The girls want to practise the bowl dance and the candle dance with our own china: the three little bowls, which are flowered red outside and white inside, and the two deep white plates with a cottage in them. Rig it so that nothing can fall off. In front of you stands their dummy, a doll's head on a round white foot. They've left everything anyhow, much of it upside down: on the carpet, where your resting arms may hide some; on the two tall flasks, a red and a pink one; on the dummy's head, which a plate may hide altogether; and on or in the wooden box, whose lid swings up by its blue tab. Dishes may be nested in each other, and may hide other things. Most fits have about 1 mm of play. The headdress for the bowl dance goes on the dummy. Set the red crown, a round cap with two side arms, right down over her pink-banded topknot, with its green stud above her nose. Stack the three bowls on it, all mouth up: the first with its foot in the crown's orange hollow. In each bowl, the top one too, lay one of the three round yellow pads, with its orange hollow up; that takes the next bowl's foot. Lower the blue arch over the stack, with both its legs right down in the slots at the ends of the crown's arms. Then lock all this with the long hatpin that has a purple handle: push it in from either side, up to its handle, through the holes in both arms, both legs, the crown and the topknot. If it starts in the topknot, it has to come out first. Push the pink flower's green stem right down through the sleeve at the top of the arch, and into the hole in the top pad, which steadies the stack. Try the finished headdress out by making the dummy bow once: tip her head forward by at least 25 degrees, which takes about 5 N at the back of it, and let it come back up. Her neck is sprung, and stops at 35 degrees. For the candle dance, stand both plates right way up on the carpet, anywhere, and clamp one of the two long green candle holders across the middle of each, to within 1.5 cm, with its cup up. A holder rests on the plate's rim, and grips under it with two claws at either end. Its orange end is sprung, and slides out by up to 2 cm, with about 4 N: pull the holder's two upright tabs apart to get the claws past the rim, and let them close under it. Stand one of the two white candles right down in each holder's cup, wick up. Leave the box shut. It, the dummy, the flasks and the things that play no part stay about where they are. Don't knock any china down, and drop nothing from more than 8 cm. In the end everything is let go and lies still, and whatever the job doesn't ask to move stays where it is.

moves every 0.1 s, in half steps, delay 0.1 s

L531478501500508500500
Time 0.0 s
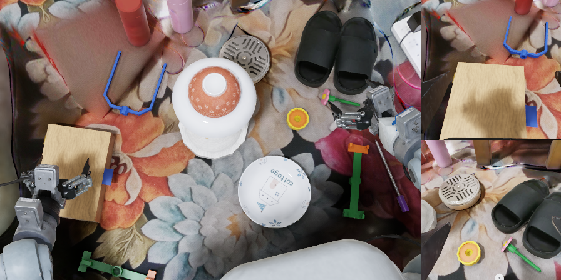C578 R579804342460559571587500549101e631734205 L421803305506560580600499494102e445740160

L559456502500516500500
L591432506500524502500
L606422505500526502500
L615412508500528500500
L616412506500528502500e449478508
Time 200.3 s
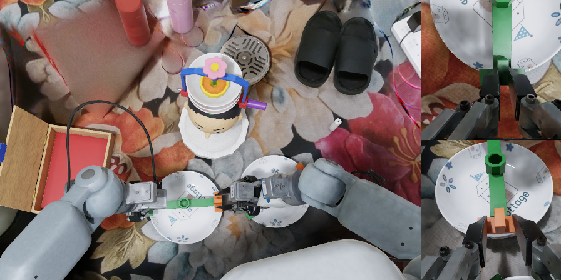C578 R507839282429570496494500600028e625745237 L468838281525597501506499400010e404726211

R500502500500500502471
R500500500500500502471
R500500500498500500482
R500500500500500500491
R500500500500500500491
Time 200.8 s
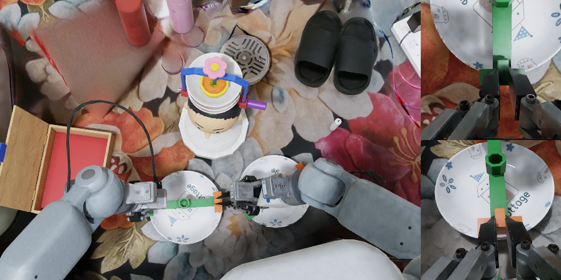C578 R506840282428570495493500600009e625745237 L468838281525597501506499400010e404726211

R500500498500500500491
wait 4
R507500498 L495502497
R513500497 L489502495500498498491
R517500498 L485502494
R519500498500500498491 L477504494
R518502500 L480508497
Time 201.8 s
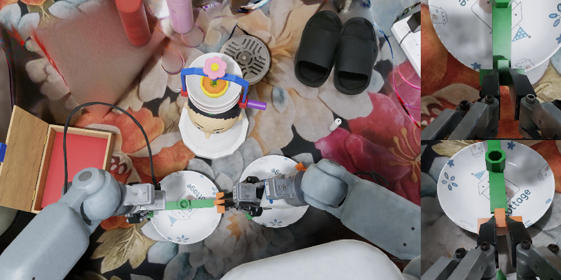C578 R508839281428569495493500600010e626745237 L468838280527596501506500400010e404726210

R516504500 L482512498
R512510501 L484516500
R508514502 L484518500
R504518501 L484520500
R504520501 L484522500
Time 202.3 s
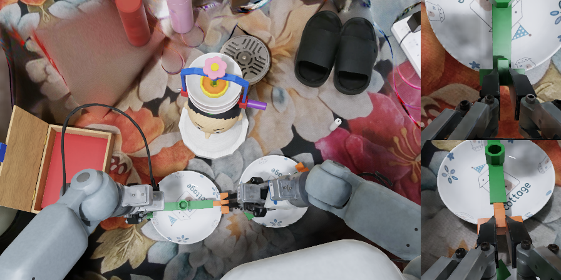C578 R510841281428570496493499600009e627744237 L467840280528596501506500400010e404726210

R504522501 L485522501
R504522501 L486522499
R504514499 L485516501
R506508499 L485508501
R504504501 L485504501
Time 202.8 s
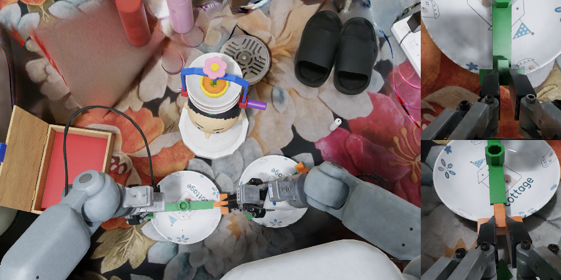C578 R510845281428570496493500600010e625745237 L467844280528596501506499400010e405728210

R504504501 L484504500
R504504501 L484504500
R506504501 L485504501
R506504501 L485504501
R504504501 L484504500
R504504501 L484504500
R506504501 L485504501
R506504501 L485504501
R506504501 L484504500
R506504501 L484504500
R506504501 L485504501
R504502501 L485504501
R504502501 L484504500
R504502501 L484504500
R504502501 L485504501
R504502501 L485504501
R504502501 L484504500
R498502500 L489504502
R492502500 L496504501
R486500499 L500502502
R484500498 L502502500
R490500498
R494500499 L494502501
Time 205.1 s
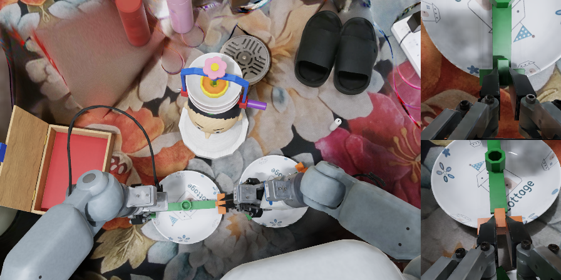C578 R509845281429570496493500600010e624746237 L469844280527596501506500400010e406728210

R496500499500500500515 L492502500502500500515
R496500499500500500515 L492504500500500500515
R496498499500500500512 L494502499500500502512
R492494498 L498500501
R490492498
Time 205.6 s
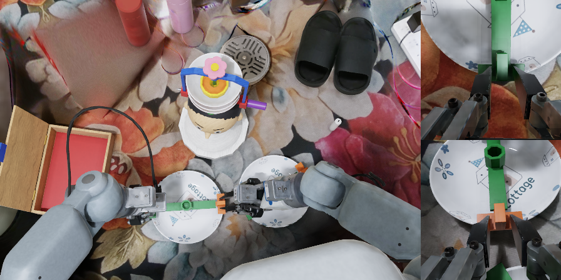C578 R510846281430571496494500600022e624746237 L467845280526596501506500400023e405728210

R488492497
R490492498
R509474498 L496474501
R525456500 L488450499
R531450501 L483438504
R525450498 L486440507
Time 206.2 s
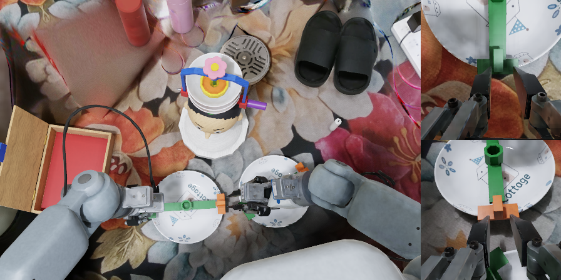C578 R514842282430571496494500600022e628743237 L466839279526596501506499400023e403725209

R511466497 L493464504
R495482497 L497486503
R487490495
R489492495
R489492495
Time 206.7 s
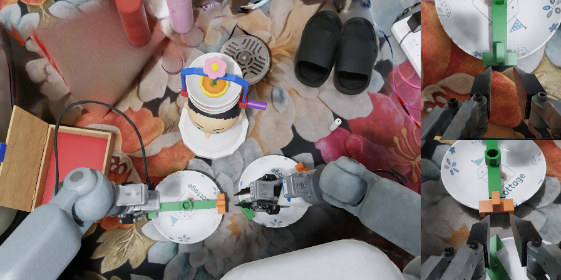C578 R518837282430571496494499600022e632739236 L465833280526596501506500400023e401722208

R489492495
R491496496
R495498497
hold
hold
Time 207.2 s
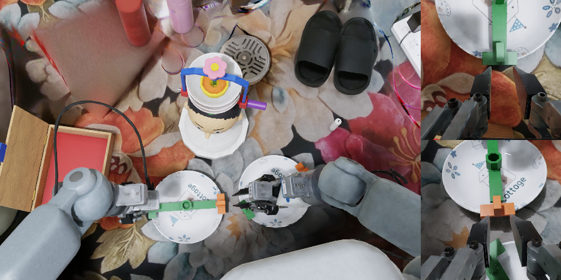C578 R517837282429571496494499600022e632740236 L464833280527596501506500400023e400721208

hold
L484494500507516504500
L467488500516530510500
L451482500522544518500
L449476498526556519500
L445478497528558519500
L444482494526558521500
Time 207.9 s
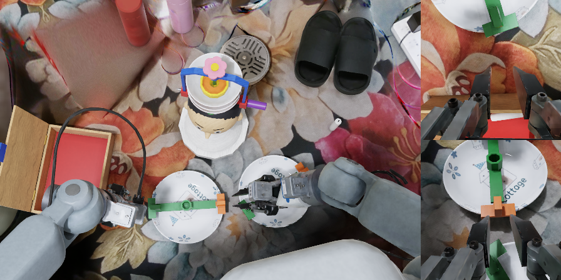C578 R517836281429570496493499600022e632740236 L453829281516598512470517406023e396712205

L447492491526558521500
L446498495526556519500
L444510486524556520500
L442520484524556520500
L440532483524556520500
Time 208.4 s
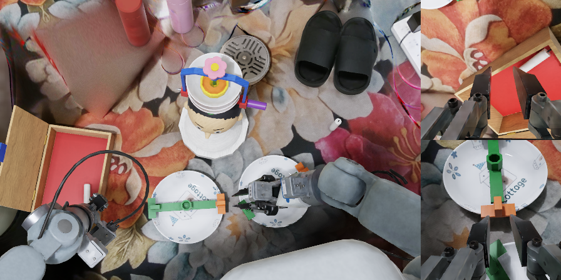C578 R517836281429570496493499600022e632740236 L439827281509594532424527442023e391699199

L434538484523556522500
L434544482523554522500
L432546485523552522500
L454556495513534515500
L475562510504514507500
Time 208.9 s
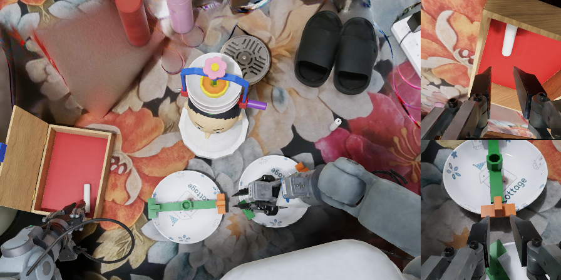C578 R517836281429570496493499600022e632740236 L424835280512586549402518491023e390696196

L499538512502506500500e512538503
L493514502e505516495
L495504497
L503502497
L503504497
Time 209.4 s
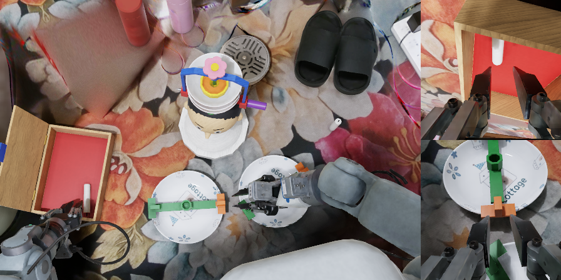C578 R517836281429570496493499600022e632740236 L422841282513586550402517496023e392703198

L501504496
L503502497
L503502497
L503504497
L503504497
L501502496
L501502496
L503504497
L503504497
L501502496
L501502496
L503504497
L503504497
L501502496
L501502496
L503504497
L503504497
L501502496
L501502496
L503504497
L509530513
L514558526502502500500
L514554528
L500540518
L498532516
L503530513
